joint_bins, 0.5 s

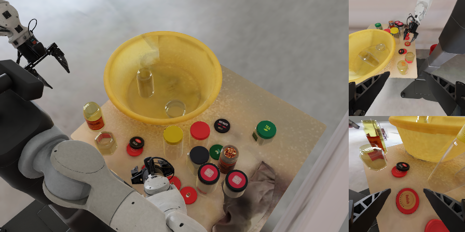R joints -36 -5 -26 -118 44 -7 -2, 248 -180 51, 42 61 -67, 83 -56 0, 81. L joints 81 36 -55 -127 -62 -14 -49, 245 217 277, 2 -67 -74, -100 -3 0, 81. Camera -98 -571 1248, 41 32 -85, 62 -79 0

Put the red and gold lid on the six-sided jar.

126 126 127 133 128 125 125 255 128 128 128 128 128 128 128 255
